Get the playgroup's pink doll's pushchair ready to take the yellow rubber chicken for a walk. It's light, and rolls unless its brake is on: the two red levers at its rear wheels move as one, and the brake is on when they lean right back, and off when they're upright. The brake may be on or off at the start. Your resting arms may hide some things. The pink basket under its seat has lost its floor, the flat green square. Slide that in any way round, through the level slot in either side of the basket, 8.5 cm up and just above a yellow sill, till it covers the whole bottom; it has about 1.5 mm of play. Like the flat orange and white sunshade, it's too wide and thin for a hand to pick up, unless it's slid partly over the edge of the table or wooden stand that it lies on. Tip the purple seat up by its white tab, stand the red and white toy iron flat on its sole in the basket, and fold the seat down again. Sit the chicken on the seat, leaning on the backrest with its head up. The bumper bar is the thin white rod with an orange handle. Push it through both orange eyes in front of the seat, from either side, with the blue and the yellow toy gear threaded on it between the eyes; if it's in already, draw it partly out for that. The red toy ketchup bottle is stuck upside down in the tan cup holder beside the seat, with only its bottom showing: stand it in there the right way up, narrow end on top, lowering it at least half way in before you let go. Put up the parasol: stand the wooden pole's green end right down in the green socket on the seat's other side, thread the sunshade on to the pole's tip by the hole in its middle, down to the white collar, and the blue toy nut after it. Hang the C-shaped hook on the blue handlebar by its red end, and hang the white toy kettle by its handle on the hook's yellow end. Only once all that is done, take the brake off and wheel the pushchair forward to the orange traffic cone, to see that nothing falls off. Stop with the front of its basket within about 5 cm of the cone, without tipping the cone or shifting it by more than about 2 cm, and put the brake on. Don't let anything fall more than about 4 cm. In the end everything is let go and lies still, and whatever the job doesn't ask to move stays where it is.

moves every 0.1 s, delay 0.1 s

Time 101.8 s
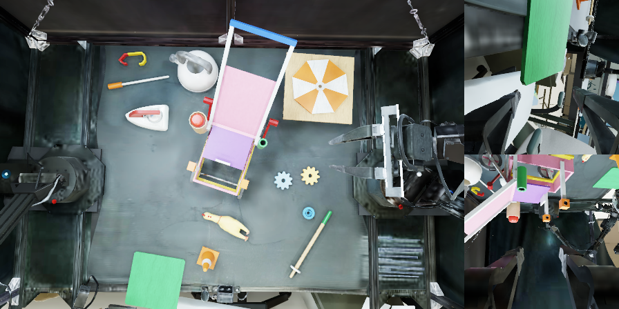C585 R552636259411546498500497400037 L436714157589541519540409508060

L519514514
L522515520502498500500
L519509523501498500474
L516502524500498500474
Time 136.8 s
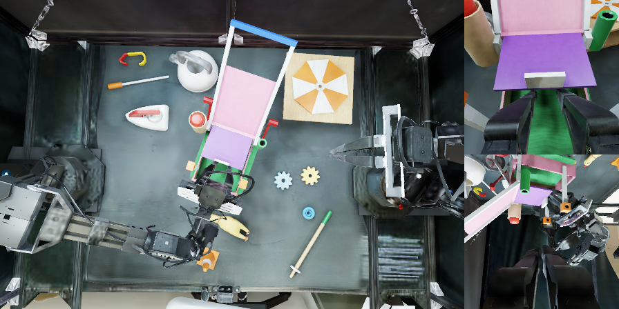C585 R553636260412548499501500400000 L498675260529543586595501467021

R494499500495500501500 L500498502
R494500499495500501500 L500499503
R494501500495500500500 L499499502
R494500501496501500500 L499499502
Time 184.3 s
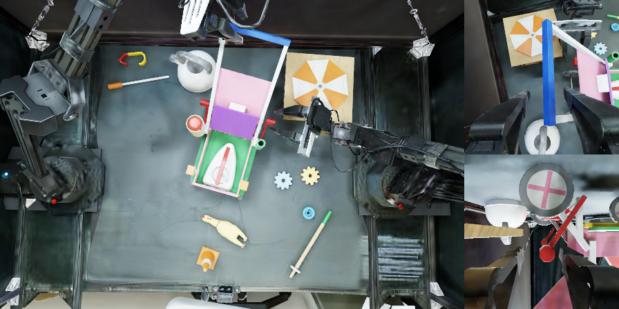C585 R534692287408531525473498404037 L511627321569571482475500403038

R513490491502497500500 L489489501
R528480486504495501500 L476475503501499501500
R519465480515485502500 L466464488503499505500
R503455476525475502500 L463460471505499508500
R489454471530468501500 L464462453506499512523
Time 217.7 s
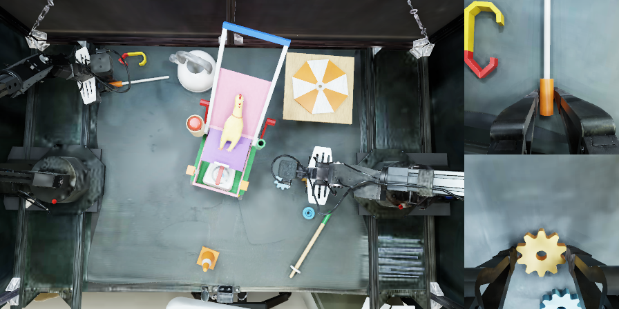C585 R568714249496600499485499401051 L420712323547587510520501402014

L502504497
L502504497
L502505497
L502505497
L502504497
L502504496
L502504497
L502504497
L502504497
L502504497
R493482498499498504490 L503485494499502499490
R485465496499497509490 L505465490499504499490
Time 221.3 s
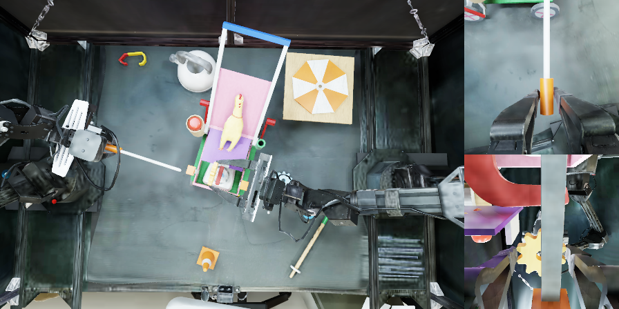C585 R495667251404499528472499404050 L440662268549586487473501404014

R499496497 L503501501
R498494497 L503500501
R498493498 L503500501
R498494498 L503501501
R498493497 L504501501
R498493498 L504501501
R499493498 L503500501
R498493497 L503501501
R498493498 L503501501
R498493498 L503501501
R498494498 L503500501
R498493498 L503501501
R498494497 L503500501
R499493498 L503500501
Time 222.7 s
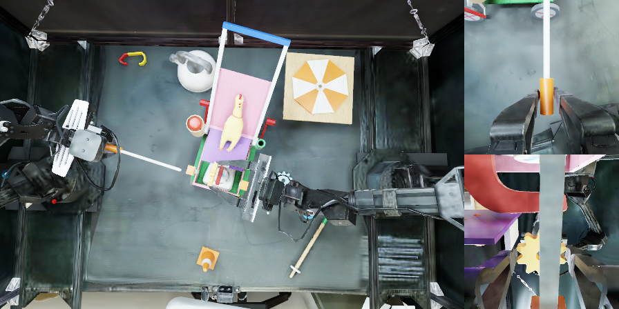C585 R495667250404499527473500404050 L440662268549586487473501404014

R499494498 L503501501
R498494499 L503500501
R498494498 L503500501
R499493498 L504500501
R499494499 L503500501
R498494498 L503500501
R498494498 L503500501
R499494498 L503500501
R499493498 L503500501
R498494499 L503500501
R499493498 L503500501
R498494498 L504500501
R499494499 L503500501
R495493500501500503490 L507497500499499500490
R490491500501500504490 L511494499499497500490
R491491500501501504490 L510494500
R494491501500501503490 L508495500
R497494500 L504499501
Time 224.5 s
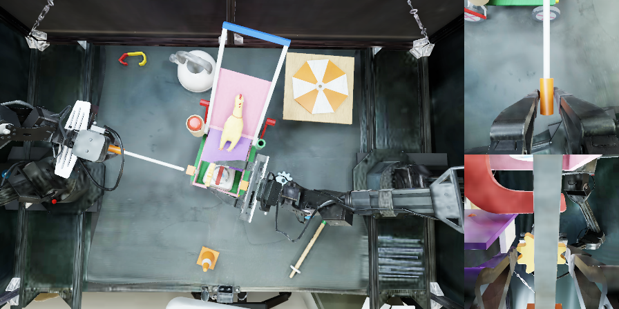C585 R493667250404497527473500404050 L442661267549586487475500403014

R499497499501500501490 L503500502500499500490
R499497499 L503500501
R499496499 L503500501
R499495499 L503500500
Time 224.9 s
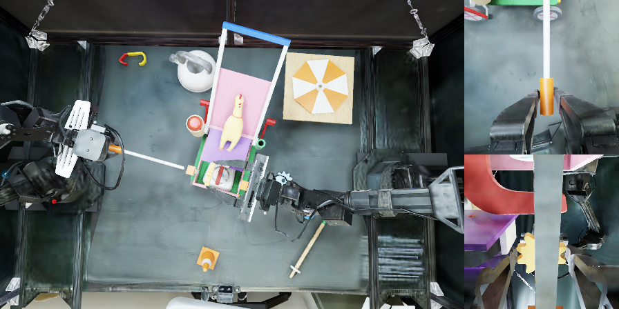C585 R493667251404497528472499404050 L442661267549587488476500403014

R499496498 L503500500
R499495498 L503500500
R499495499 L503500500
R499495499 L503500500
R499496499 L503500500
R499495498 L502500500
R499495498 L503500500
R499495499 L503500500
R499496499 L503500500
R499496498 L503500500
R499495498 L502500500
R499495499 L503500500
R499495498 L503500500
R499496499 L502500500
R499496499 L503500500
R499496498 L503500500
R499495498 L502500500
R499495499 L502500500
R499496499 L502500500
R499495500 L503499500
R499496499 L502500500
R499496499 L502500500
R498492498500499502490 L504497499
R497487498500499503490 L506493498500501499490
R497488497 L506495498
R498489498 L505495500
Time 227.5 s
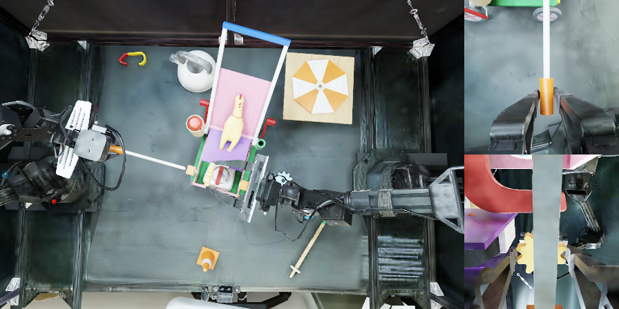C585 R493667250404497527473500404050 L442661267549587488476500403014

R499494499500499501490 L503498501
R500499500500500500490 L501502501499500501490
L501502501
R500498501
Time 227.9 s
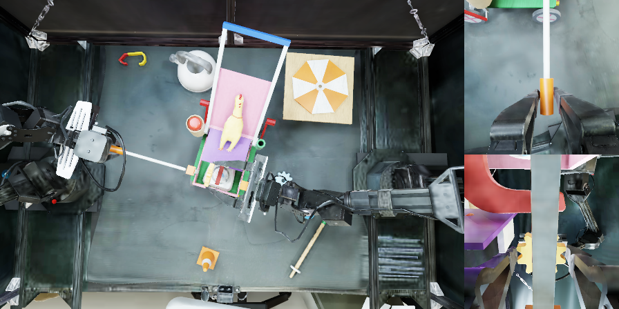C585 R493667250404497527473500404050 L442661267548587488475500403014

R500497501
R500498500
R500498501
R500497500 L502499500
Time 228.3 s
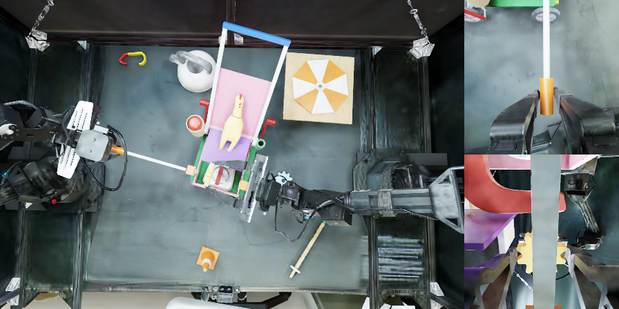C585 R493667250404497527473500404050 L443662267548587487475499403014

R500498501 L501499501
R500498501
R500498501
R500498500 L501498500
R500497500
R500497500 L501498500
R500497500
R500498501 L501498501
R500498500
R500498501
R500498501
R500498500
R500498500
R500498501
R500497501
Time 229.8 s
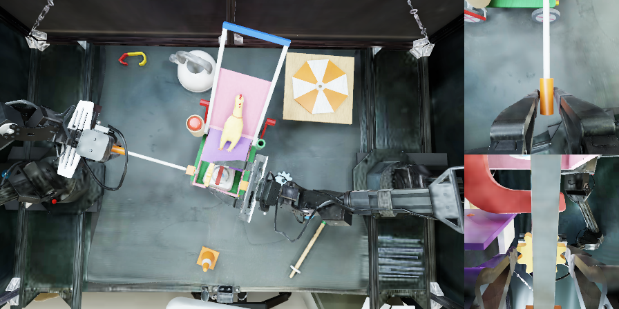C585 R493667250404497527473500404050 L443661267548587487475499403014

R500497500
R500498500
R500498500
R500498500
R500498501 L502498500501500499490
R500498500 L503495500
R500498500 L503496500
R500497500 L503496499
R500498500 L505498498
L507499497
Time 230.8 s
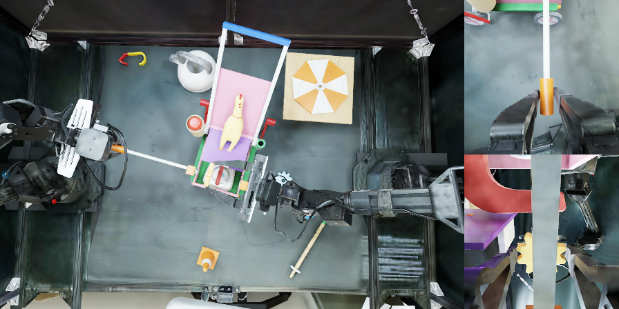C585 R493667250404497527473500404050 L444660267549586488476500403014

L508500497
L509499497
L509499497
L508499497
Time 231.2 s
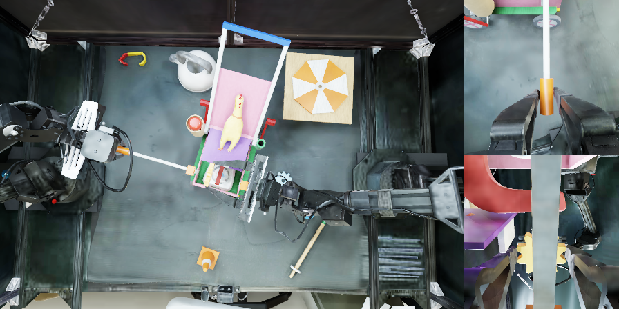C585 R493667250404497527473500404050 L446660267548587487475500403014

L508499497
L509499498
L508499498
L508499497
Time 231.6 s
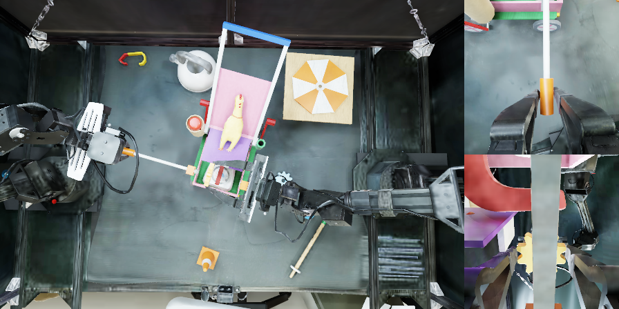C585 R493667250404497527473500404050 L449660266548587487475500403014

L508498497
L508498497
L508499497
L509498497
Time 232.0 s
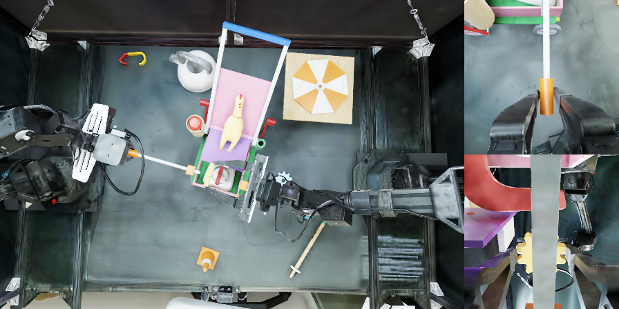C585 R493667250404497527473500404050 L451660265548587487475500403014

L508499498
L508498498
L508499497
L508498497
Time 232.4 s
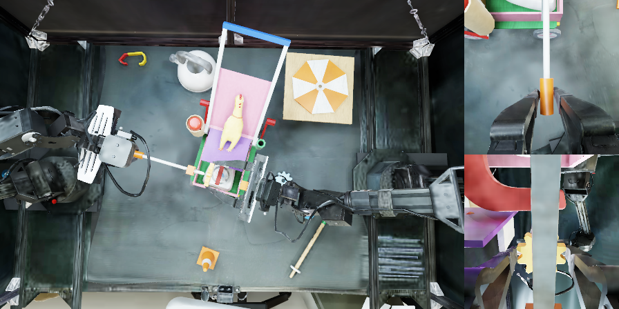C585 R493667250404497527473500404050 L453660264548587487475500403014

L508498497
L509498497
L508499497
L508498497500500498490
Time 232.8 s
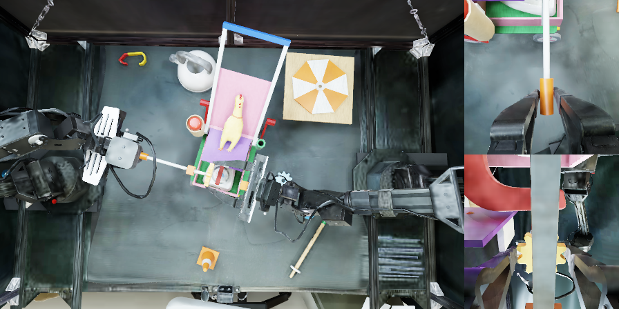C585 R493667250404497527473500404050 L456660264548587487475500403014

L509498497
L508498497
L509497497
L509496497
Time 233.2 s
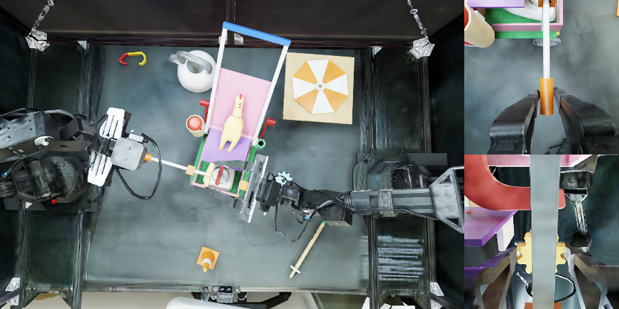C585 R493666250404497527473500404050 L458660263548587487475499403014

L508497497
L508497498
L509497497
L508497497
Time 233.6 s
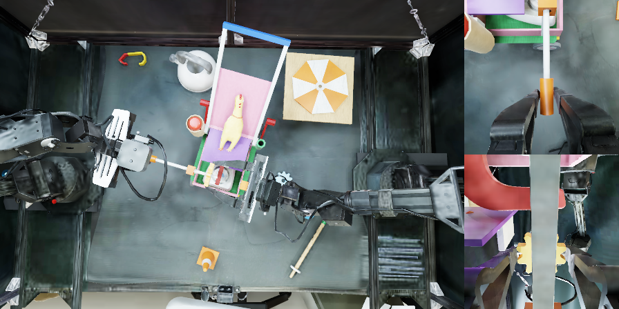C585 R493666250404497527473500404050 L461660262548587487475499403014

L506497498
L503497499
L501499499
L500501499
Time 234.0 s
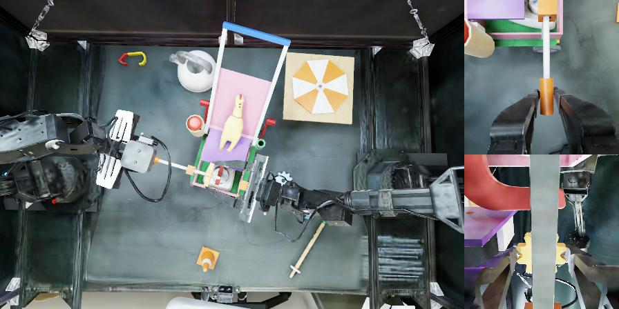C585 R493666250404497527473500404050 L462660262548587487475499403014

hold
hold
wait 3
L499500498
hold
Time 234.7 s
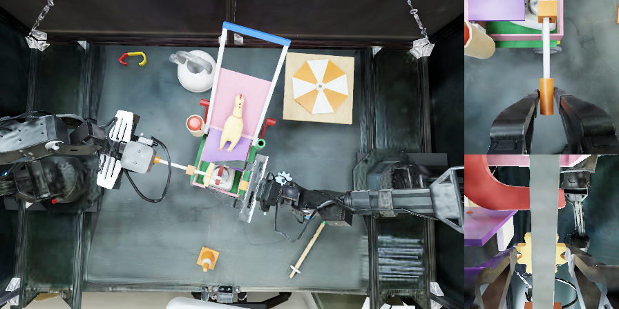C585 R493666250404497527473499404050 L462660262549586487475500403014

hold
hold
hold
hold
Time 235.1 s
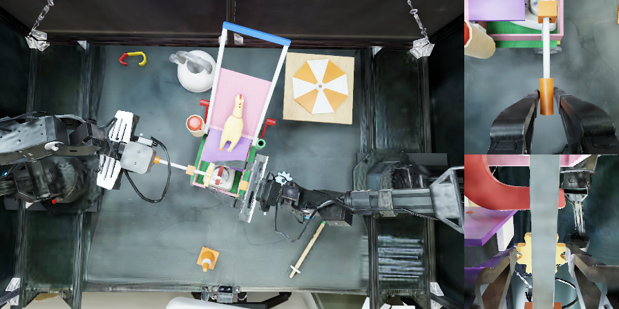C585 R493666250404497527473499404050 L462660262549586488475500403014

hold
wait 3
R500500500500500500514
R500500500500500500511
R500500500500500500508
